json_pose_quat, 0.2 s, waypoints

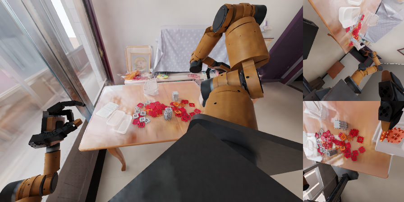R 332 -916 242, 5 29 -96, 95 28 13, 69, tips -94 -70 152, -117 -142 154, -93 -161 151, -38 -90 42, -19 -109 35. L 523 40 328, -39 -92 2, 92 -39 10, 69, tips -93 70 152, -117 143 154, -92 160 151, -37 91 42, -18 109 35. Base. Head -38 42. Camera 79 -39 686, 59 -46 -66, -61 -79 0
{"right": {"position": [0.332, -0.916, 0.242], "rotation": [0.066, -0.584, -0.798, -0.133], "gripper": 0.069, "thumb": [-0.094, -0.070, 0.152], "index": [-0.117, -0.142, 0.154], "middle": [-0.093, -0.161, 0.151], "ring": [-0.038, -0.090, 0.042], "little": [-0.019, -0.109, 0.035]}, "left": {"position": [0.523, 0.040, 0.328], "rotation": [0.423, 0.601, 0.358, -0.576], "gripper": 0.069, "thumb": [-0.093, 0.070, 0.152], "index": [-0.117, 0.143, 0.154], "middle": [-0.092, 0.160, 0.151], "ring": [-0.037, 0.091, 0.042], "little": [-0.018, 0.109, 0.035]}, "base": [0.000, 0.000, 0.000], "head": [-0.662, 0.733]}

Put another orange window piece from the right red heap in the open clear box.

{"right": {"position": [0.334, -0.915, 0.243], "rotation": [0.063, -0.582, -0.801, -0.130], "gripper": 0.068, "index": [-0.118, -0.143, 0.154], "ring": [-0.038, -0.091, 0.042]}, "left": {"gripper": 0.068, "index": [-0.118, 0.143, 0.154]}, "base": [0.000, 0.000, -0.001]}
